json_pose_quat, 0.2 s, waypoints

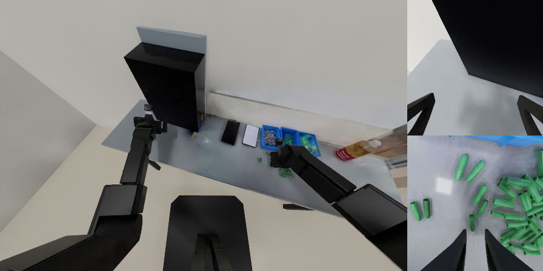R 411 -341 24, -1 -1 -100, -7 -100 1, 22. L 608 288 146, 84 13 -53, 4 -98 -18, 99. Base. Camera 219 27 655, 51 0 -86, 0 -100 0
{"right": {"position": [0.411, -0.341, 0.024], "rotation": [0.007, 0.999, -0.037, -0.005], "gripper": 0.022}, "left": {"position": [0.608, 0.288, 0.146], "rotation": [0.089, -0.873, 0.024, -0.479], "gripper": 0.099}, "base": [0.000, 0.000, 0.000]}

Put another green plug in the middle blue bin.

{"right": {"position": [0.415, -0.336, 0.019], "rotation": [-0.001, 1.000, -0.009, 0.009], "gripper": 0.023}}
